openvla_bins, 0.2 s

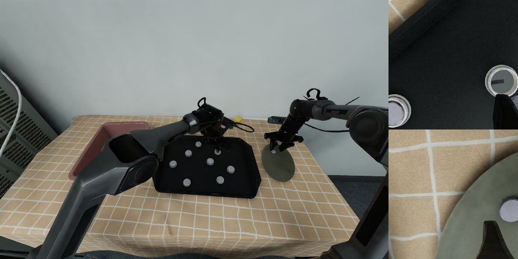R 369 82 636, 1 70 72, 99 10 -11, 35. L 100 75 618, 22 53 82, 72 48 -51, 19. Camera 534, 0 -73 -68

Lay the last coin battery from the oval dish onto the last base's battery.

128 132 132 128 128 128 90 132 130 135 128 128 128 33
